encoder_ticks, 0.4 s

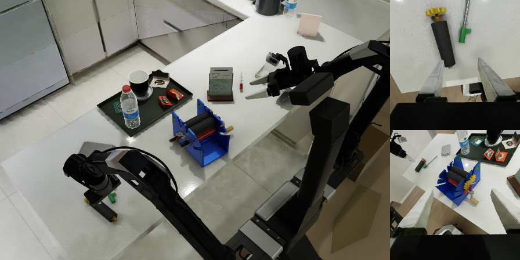R joints 20 82 -35 -23 19 6, 325 -148 271, 68 61 -41, 55 -79 -27, 98. L joints 17 128 -97 45 -13 15, 420 429 112, 24 -15 -96, 0 -99 16, 56. Camera -235 649 1148, 48 -45 -75, -69 -73 0
2280,2986,1645,1786,2266,2120,98,2239,3503,943,2563,1901,2218,56

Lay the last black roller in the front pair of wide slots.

2280,2986,1645,1786,2266,2120,99,2272,3537,881,2603,1884,2202,57
